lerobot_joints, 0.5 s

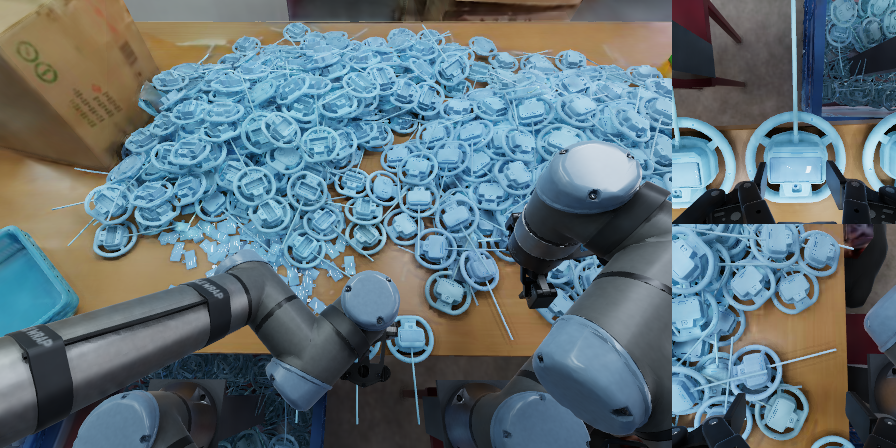R joints -50 -49 -132 -98 79 130, 251 -340 202, 0 -25 -97, -100 -1 0, 87. L joints -136 -90 -135 -44 90 -224, 165 -57 40, 0 0 -100, 4 100 0, 57. Camera 60 -13 762, 46 0 -89, 0 -100 0
{"right_j1.pos": -50.2, "right_j2.pos": -49.4, "right_j3.pos": -131.7, "right_j4.pos": -98.4, "right_j5.pos": 78.6, "right_j6.pos": 129.5, "right_grip.pos": 99, "left_j1.pos": -135.9, "left_j2.pos": -90.3, "left_j3.pos": -135.4, "left_j4.pos": -44.4, "left_j5.pos": 90.1, "left_j6.pos": -224.1, "left_grip.pos": 65}

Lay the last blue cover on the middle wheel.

{"right_j1.pos": -50.2, "right_j2.pos": -49.4, "right_j3.pos": -131.7, "right_j4.pos": -98.4, "right_j5.pos": 78.6, "right_j6.pos": 129.5, "right_grip.pos": 100, "left_j1.pos": -135.3, "left_j2.pos": -84.5, "left_j3.pos": -132.0, "left_j4.pos": -53.4, "left_j5.pos": 90.0, "left_j6.pos": -223.3, "left_grip.pos": 99}
